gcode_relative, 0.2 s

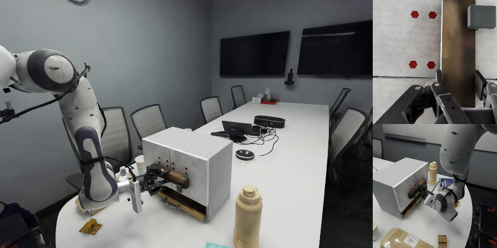R 627 -131 190, 85 -53 -2, -2 -1 -100, 43. Camera 64 -586 664, 81 50 -30, 51 -86 -3

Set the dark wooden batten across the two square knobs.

G91 G1 X0.5 Y-0.1 Z0.8 A0.0 B0.0 C0.0 S2.7
